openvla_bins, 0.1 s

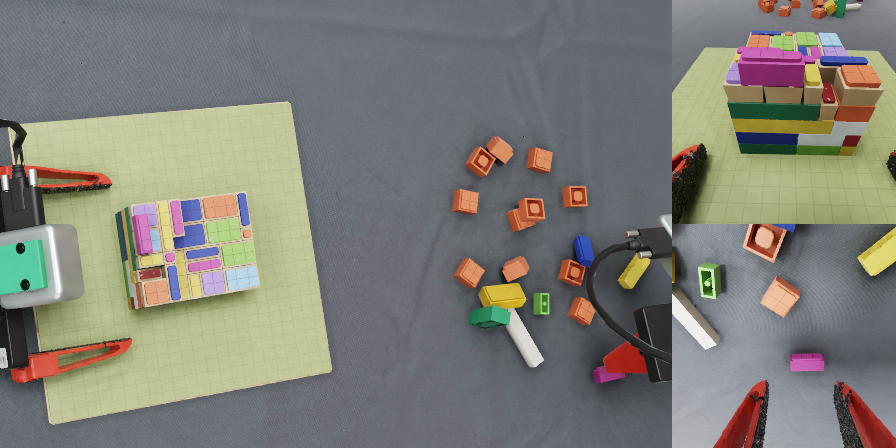R 227 102 799, -37 27 89, 91 -7 41, 37. L -153 26 692, 72 -6 69, 14 99 -6, 98. Camera 704, 39 -11 -91

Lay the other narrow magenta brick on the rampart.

128 129 129 128 128 128 96 128 128 128 128 128 128 255
